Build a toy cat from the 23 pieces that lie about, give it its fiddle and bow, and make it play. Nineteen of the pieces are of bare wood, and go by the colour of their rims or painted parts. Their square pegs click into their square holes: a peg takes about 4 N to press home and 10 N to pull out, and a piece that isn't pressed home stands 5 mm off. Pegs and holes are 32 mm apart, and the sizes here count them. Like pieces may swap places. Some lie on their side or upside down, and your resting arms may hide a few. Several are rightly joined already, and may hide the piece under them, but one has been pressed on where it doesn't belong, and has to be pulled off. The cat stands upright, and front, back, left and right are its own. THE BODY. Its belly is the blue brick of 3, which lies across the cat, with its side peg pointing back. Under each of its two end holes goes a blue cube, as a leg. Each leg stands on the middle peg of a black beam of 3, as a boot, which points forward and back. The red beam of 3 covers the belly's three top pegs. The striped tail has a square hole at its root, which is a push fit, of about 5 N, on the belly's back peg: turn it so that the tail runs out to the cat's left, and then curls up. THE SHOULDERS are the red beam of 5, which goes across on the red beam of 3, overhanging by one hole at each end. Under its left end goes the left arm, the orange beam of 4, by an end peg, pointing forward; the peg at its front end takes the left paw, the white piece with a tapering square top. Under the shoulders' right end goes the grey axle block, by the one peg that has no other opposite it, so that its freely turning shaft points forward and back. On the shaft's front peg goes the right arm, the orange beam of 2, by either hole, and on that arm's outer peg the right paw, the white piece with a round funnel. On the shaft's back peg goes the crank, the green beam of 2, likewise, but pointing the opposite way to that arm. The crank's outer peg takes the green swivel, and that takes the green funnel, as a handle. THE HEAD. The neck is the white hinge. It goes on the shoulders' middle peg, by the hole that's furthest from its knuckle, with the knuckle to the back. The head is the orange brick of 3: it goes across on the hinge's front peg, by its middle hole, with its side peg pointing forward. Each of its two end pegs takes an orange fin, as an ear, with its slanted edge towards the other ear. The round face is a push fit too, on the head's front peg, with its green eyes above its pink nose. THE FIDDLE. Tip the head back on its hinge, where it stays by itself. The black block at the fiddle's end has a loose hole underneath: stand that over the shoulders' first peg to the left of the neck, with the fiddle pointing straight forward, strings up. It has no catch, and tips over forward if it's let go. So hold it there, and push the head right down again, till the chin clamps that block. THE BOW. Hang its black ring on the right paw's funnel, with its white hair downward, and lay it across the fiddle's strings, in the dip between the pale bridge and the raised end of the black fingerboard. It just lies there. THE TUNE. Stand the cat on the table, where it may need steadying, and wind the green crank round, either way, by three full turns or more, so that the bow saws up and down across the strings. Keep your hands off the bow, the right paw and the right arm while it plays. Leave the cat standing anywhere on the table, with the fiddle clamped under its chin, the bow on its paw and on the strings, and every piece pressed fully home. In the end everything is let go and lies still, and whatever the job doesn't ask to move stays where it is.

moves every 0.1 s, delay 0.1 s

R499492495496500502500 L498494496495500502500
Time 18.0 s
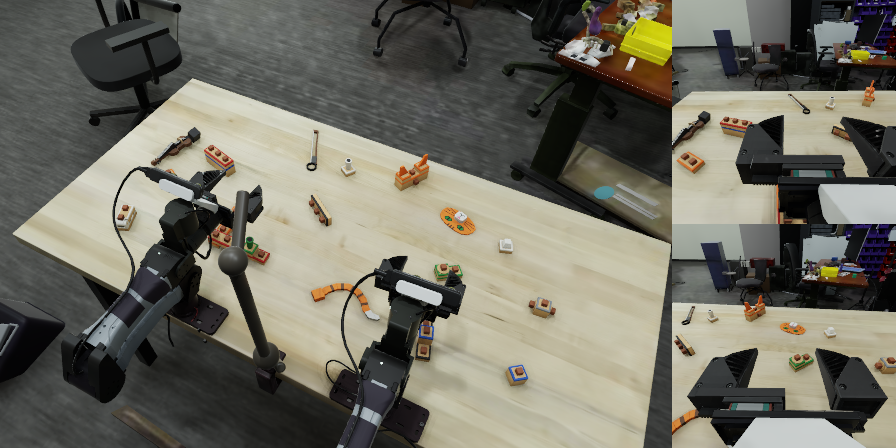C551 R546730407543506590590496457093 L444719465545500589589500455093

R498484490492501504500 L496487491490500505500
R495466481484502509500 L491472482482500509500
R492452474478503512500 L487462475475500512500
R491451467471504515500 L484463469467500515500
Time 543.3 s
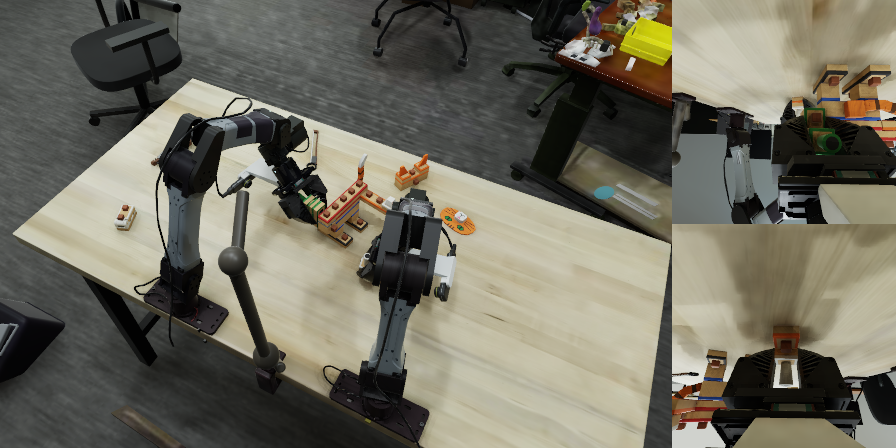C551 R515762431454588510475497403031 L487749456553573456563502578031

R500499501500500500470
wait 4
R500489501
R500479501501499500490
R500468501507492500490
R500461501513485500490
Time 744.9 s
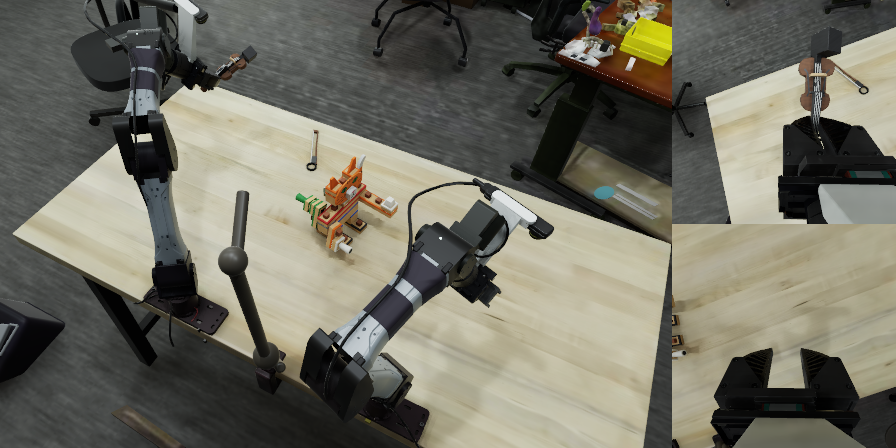C551 R561714387541586532567496426045 L431694533549566557568513428011

L568447496516505491491
L568458492512505490491
L568464491510504489491
L568472488506503489491
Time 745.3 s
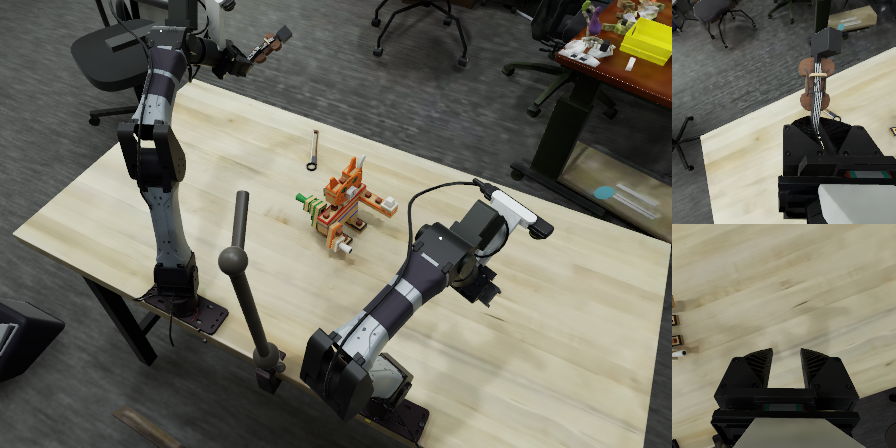C551 R561714387541586532567496426045 L455679525561554558561515423011

L568475486504502488491
L567478483501502489491
L567481480498501489491
L566487478494500491491
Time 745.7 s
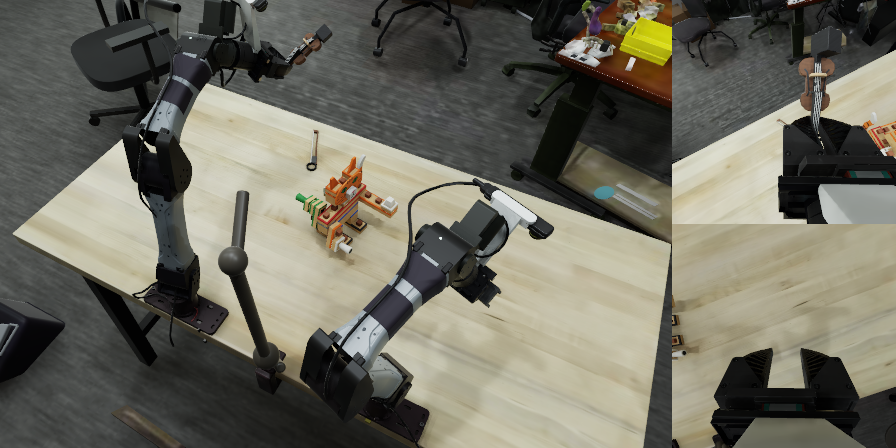C551 R561714387541586532567496426045 L480675514571549551556506417011

L566491475491500492491
L564496474489499494491
L564502474487499497491
L563518474484498501491
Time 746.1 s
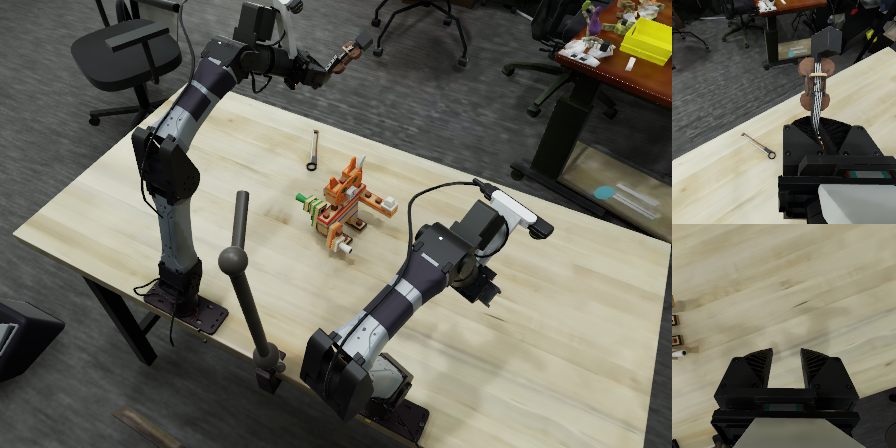C551 R561714387541586532567496426045 L502670498577548541549494413011

L563532474481498505491
L559544471480497509491
L556547469482497510491
L550553466485497512491
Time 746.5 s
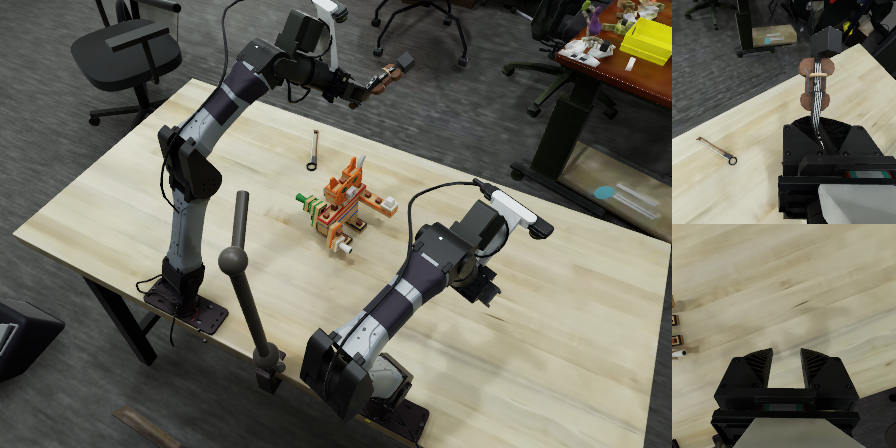C551 R561714387541586532567496426045 L520676485577557528546482413011

L546556465487497512491
L542560466491498512491
L541563467494498511491
L537570468497499510491
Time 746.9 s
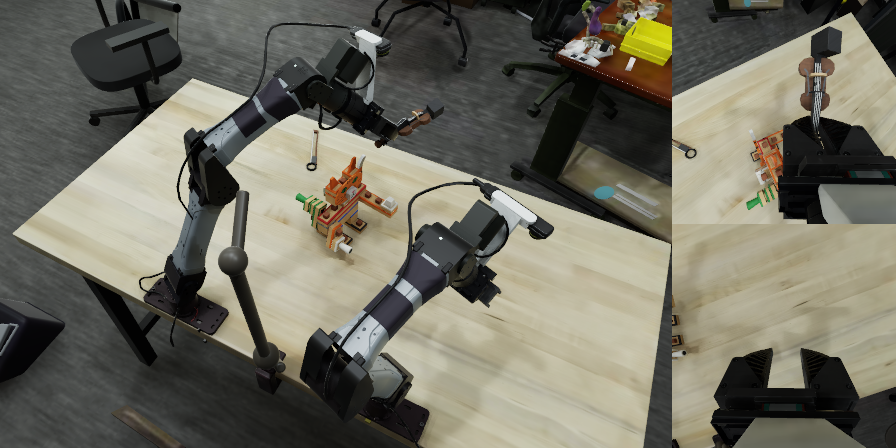C551 R561714387541586532567496426045 L534691466570570516545475414011

L537570469499499508491
L535566470502500505491
L535555471505500500491
L536552471507501498491
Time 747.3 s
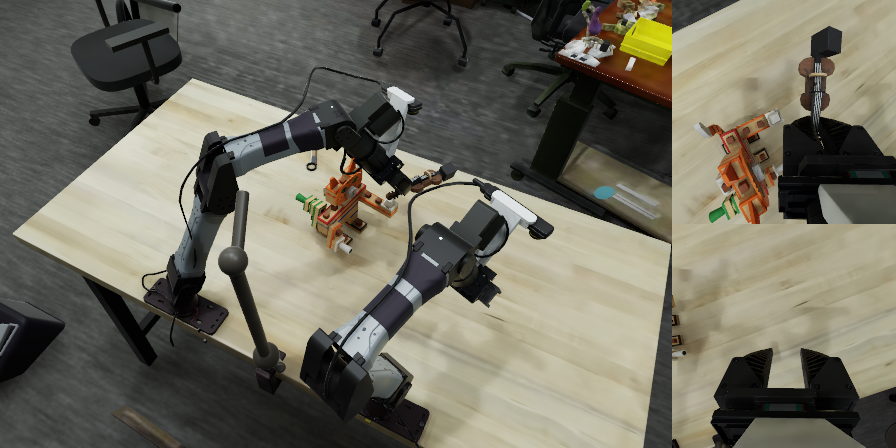C551 R561714387541586532567496426045 L542717449558581506544475414011

L536550470508501498491
L538544471508501497491
L538547473508501497491
L534554478506500499491
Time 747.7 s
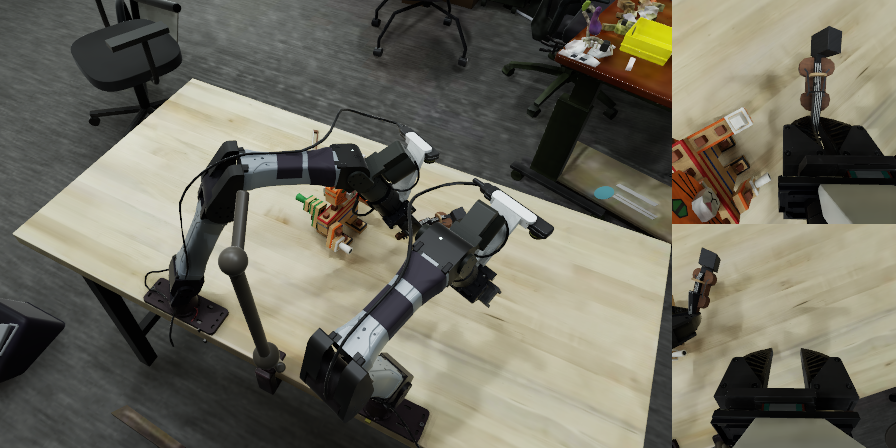C551 R561714387541586532567496426045 L549733431557582505537479410011

L528561483505499502491
L523555492505498502491
L519546498505498500491
L515536505505497499491
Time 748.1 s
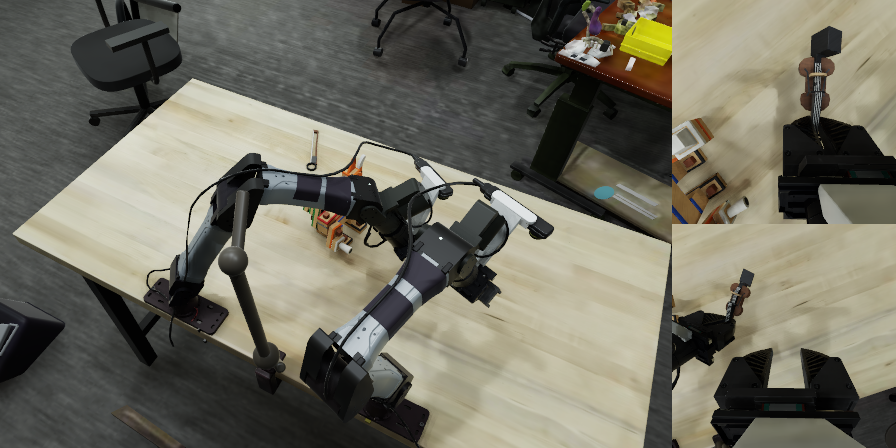C551 R561714387541586532567496426045 L553746423554584504535481408011

L513532509504497498491
L512529511504497499491
L510529510504497499491
L509526510504497500491
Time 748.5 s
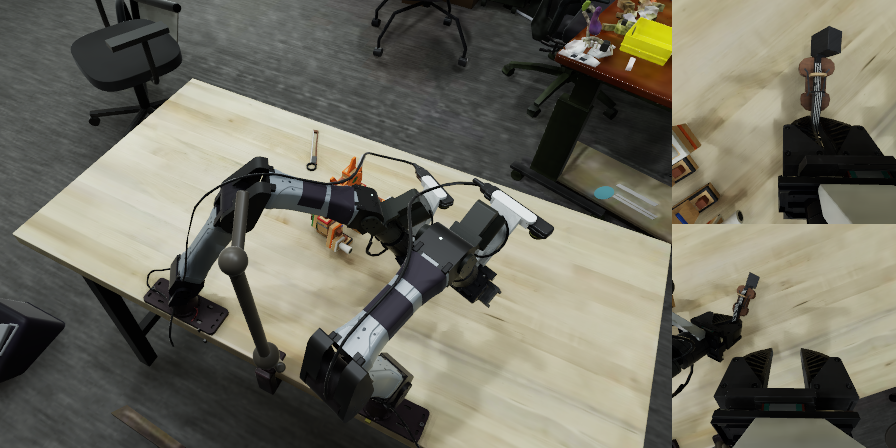C551 R561714387541586532567496426045 L555751422556583505535482408011

L507523510504497500491
L508520509504497500491
L507519509503497501491
L506520508503498501491
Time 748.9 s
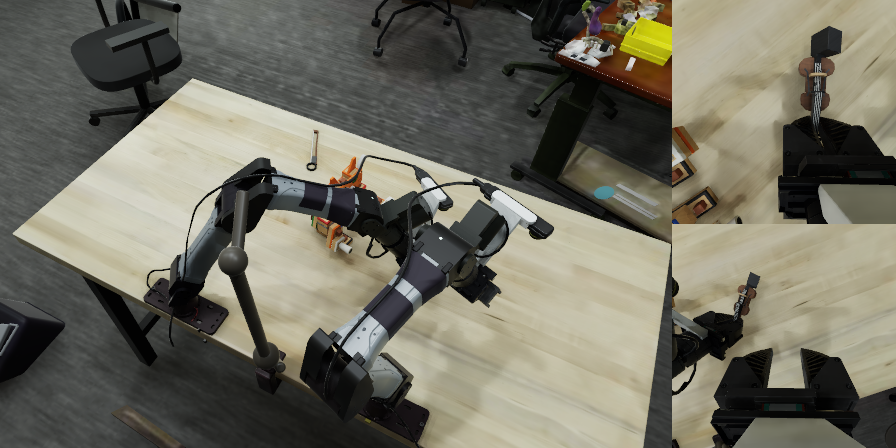C551 R561714387541586532567496426045 L555752423556583505536482408011

L506520508503498501491
L506520508503498501491
L506520508503498501491
L506520508503498501491
L506520508503498501491
L504517507503498502491
L503510506503498501491
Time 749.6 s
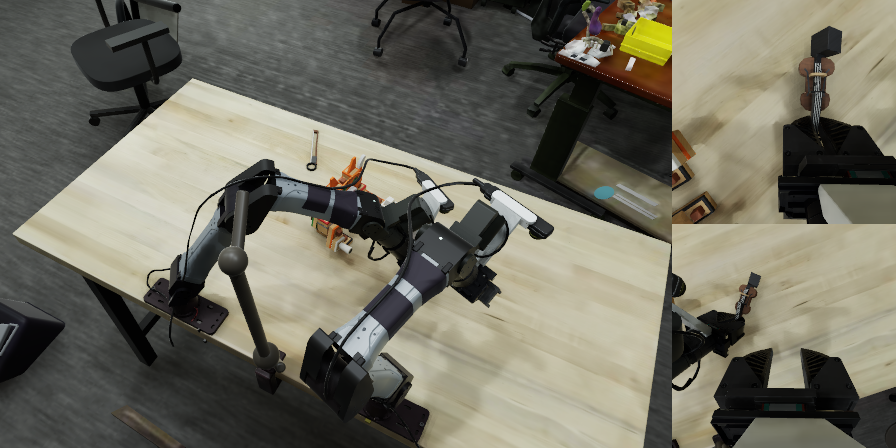C551 R561714387541586532567496426045 L556756423555583507537483409011

L503500504
L504495503
L504494502
L503495501
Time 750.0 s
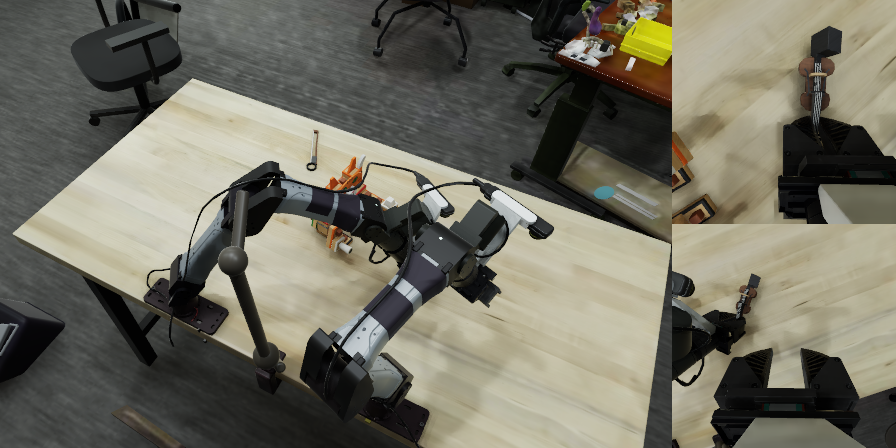C551 R561714387541586532567496426045 L556758424554584508538485409011

L503495501
L503495501
L503495501
L503495501
L503495501
L503496501
L503496500
L503496500
L503496500
L502499500
L501502500499500500491
L500506500
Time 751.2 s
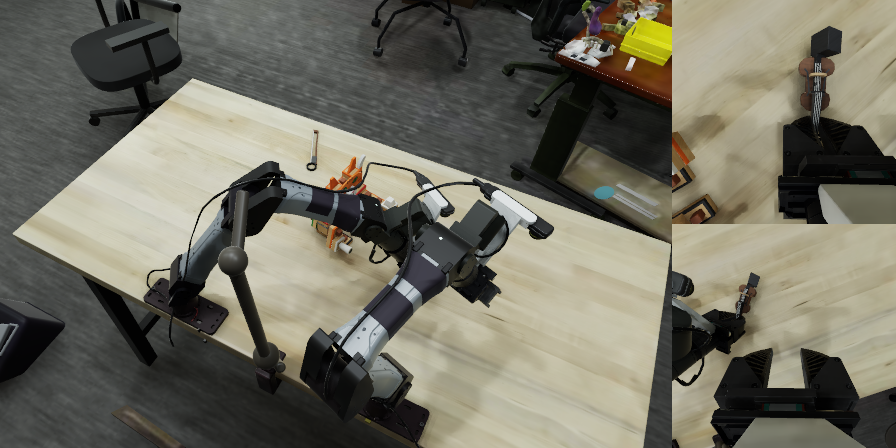C551 R561714387541586532567496426045 L556758425555583509538485409011

L498509499
L498512499
L497514499
L495516499
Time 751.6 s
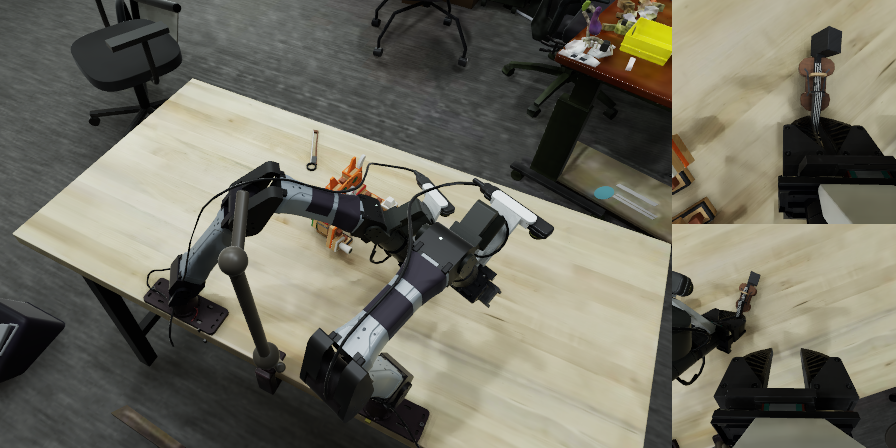C551 R561714387541586532567496426045 L557758425556582509538485409011

L495516499
L495514499498501502491
L496512499
L496510499
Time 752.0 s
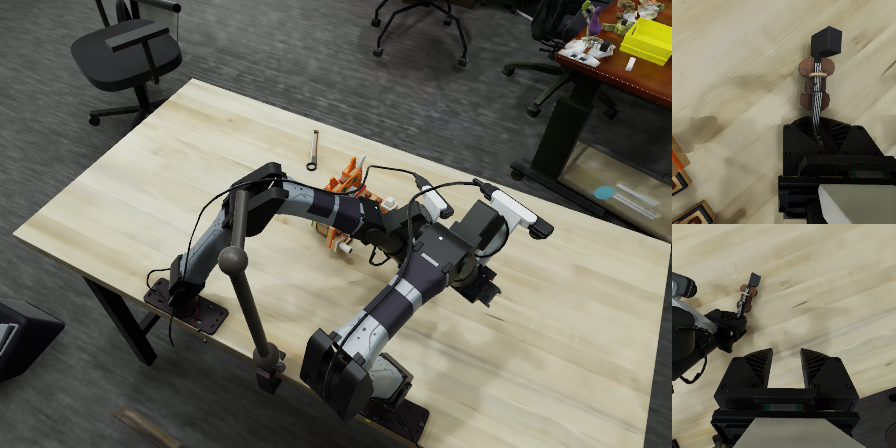C551 R561714387541586532567496426045 L557760425556583509538485409011

L496510497
L496510497498501502491
L495510497498501502491
L495510497498501502491
L495510497498501502491
L495510497498501503491
L495510497498501503491
L495509497498501502491
L496507498
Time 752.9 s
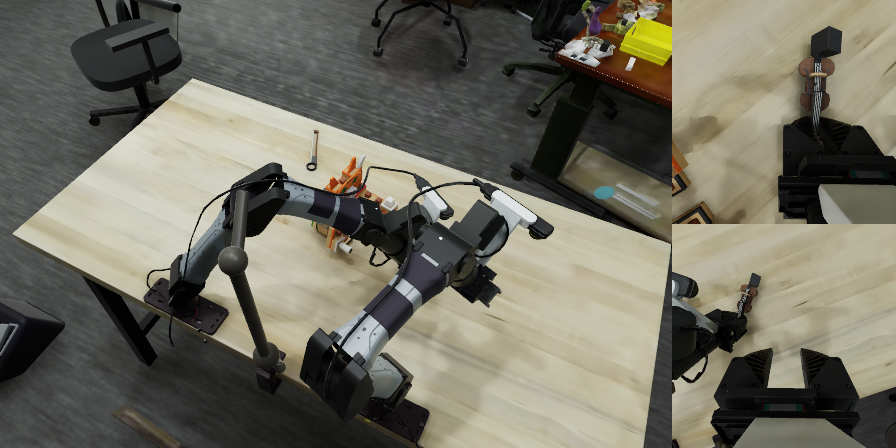C551 R561714387541586532567496426045 L557761425556583509538485409011

L496506498
L497505497
L497505497
L497505498
L497505498
L497505498
L497505497
L497505498
L497504498
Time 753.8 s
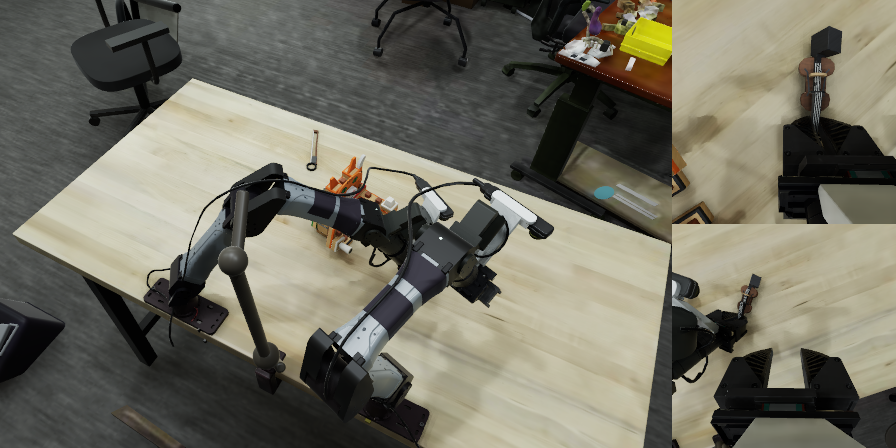C551 R561714387541586532567496426045 L557761425555583509538485409011

L498503499
L498503499
L498503499
L498503500
L498502500
